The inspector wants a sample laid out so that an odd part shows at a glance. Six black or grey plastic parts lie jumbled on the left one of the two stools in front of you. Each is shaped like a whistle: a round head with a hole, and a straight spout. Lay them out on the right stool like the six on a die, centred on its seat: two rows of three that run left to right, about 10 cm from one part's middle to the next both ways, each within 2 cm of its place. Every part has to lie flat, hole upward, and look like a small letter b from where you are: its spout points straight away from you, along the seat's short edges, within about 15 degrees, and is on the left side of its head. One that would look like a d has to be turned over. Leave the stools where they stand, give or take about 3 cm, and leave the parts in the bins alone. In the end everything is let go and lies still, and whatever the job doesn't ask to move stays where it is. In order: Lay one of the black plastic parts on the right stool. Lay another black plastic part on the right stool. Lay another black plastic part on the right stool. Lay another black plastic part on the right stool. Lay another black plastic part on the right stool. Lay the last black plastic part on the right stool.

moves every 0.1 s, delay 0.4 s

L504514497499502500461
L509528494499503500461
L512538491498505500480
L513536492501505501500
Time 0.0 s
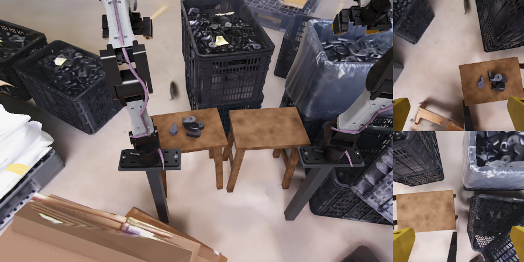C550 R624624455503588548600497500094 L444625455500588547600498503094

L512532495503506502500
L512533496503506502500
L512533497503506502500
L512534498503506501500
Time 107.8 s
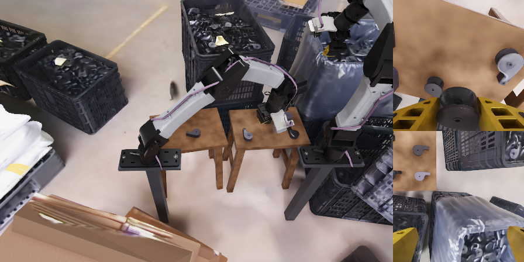C550 R611641470477590537487460591088 L574711439500599516406505467036

L499536495498510504500
L501533496499507502500
L500534495498505502500
L499534495498504502500
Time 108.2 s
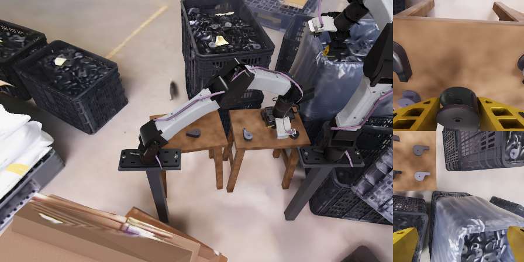C550 R611641470477590537487460591088 L580717437500599517401502489036

L498534494498503502500
L497534494498502502500
L496534494498501502500
L495535493498501503500
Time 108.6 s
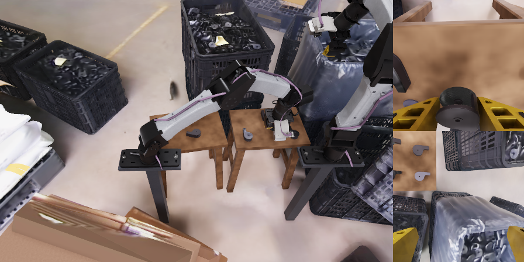C550 R611641470477590537487460591088 L580720437500599517400501496036

L494533493497501504500
L494530493497501504500
L495526493498501503500
L496523494498501502500
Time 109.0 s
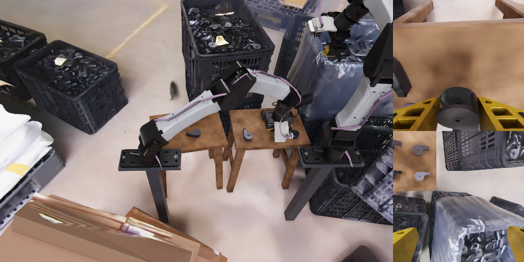C550 R611641470477590537487460591088 L581722437502598517400502497036

L497521494498501502500
L496520494498501502500
L495517495498501502500
L498508497
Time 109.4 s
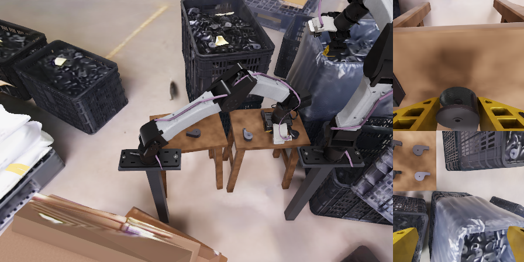C550 R611641470477590537487460591088 L581725437500599517400501497036

hold
hold
hold
hold
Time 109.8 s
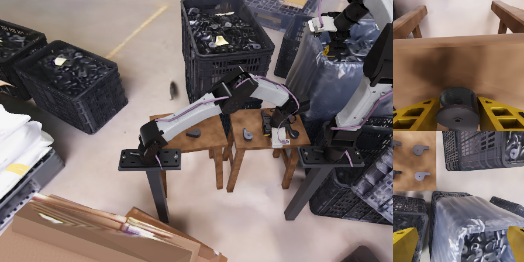C550 R611641470477590537487460591088 L579730436498599516400499497036

hold
L499499500500500500527
L499499500500500500527
L499499500500500500517
L500498501
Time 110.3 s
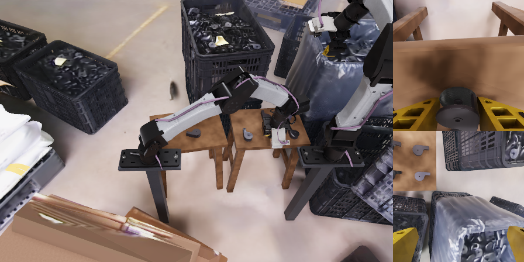C550 R611641470477590537487460591088 L580730435499599515400499498036

L501497501
L501497501
L501489499
L501480498
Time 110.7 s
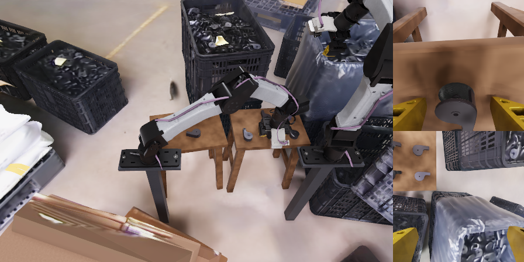C550 R611641470477590537487460591088 L579731435499599515400499498062

L500467496
L500454493
L497444493500493499500
L494441493500487498500
L479454495499479498500
L465468497498474498500
L457481499497472498494
L462487504498471495494
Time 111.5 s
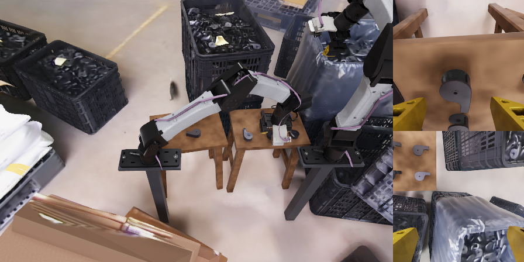C550 R611641470477590537487460591088 L579722434498599515400499497062

L467489510500469493500
L471489512501469492500
L473488511501469491500
L473489509501470491500
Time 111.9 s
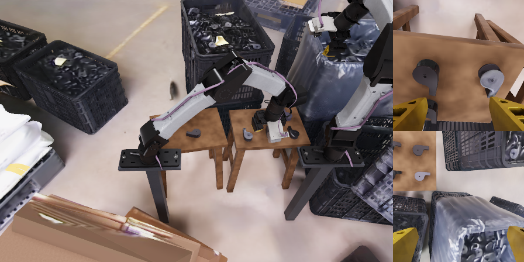C550 R611641470477590537487460591088 L567715430493599511403495477058

L471489509501470491500
L471490509501470492500
L471491510501470492500
L471491510502470492500
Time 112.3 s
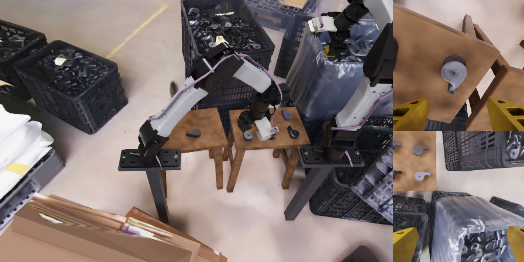C550 R611641470477590537487460591088 L552715432491599507413496450056

L470492510502470493500
L470492509502470493500
L470493510501471493500
L469494509501471493500
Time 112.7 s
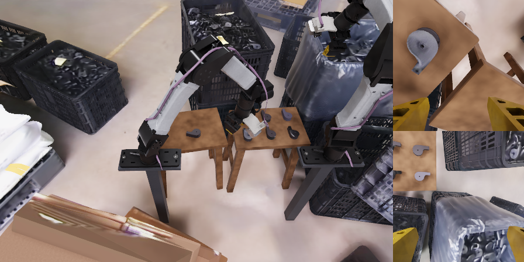C550 R611641470477590537487460591088 L539715434492600504430497429056

L469494510501471493500
L469494509502471493500
L469494509502471494500
L469495510502472494500
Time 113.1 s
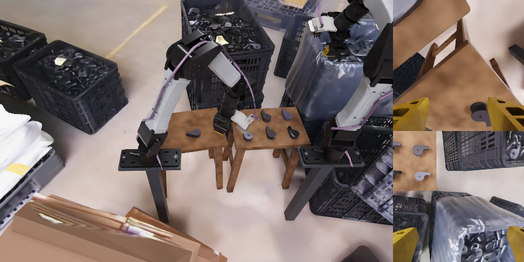C550 R611641470477590536487460591088 L525715435493600501453498412056

L482495509502479495500
L484496509502481495500
L487497508502483495500
L484497506502483495500
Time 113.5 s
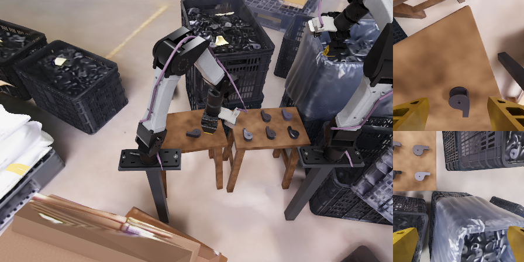C550 R611641470477590536487460591088 L512715436495600498479498402056

L487496507502486496500
L493499507502489497500
L498502507502492497500
L499504506502492497500
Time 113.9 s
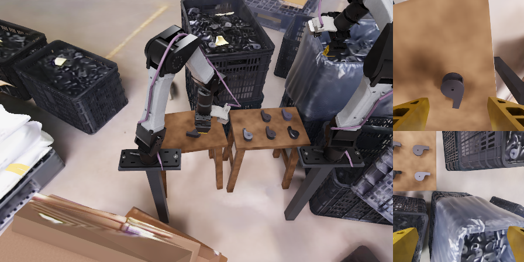C550 R611641470477590536487460591088 L504716437498600497497497400056

L497506505502493498500
L497507504501493498500
L496508504501493499500
L495510504500493499500
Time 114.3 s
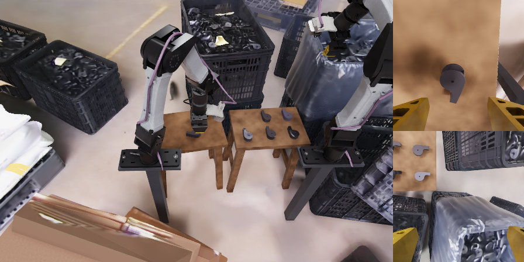C550 R611641470477590536487460591088 L500716438500600497506497400056

L496508503500494500500
L498506502500496500500
L500503502501497499500
L500502501
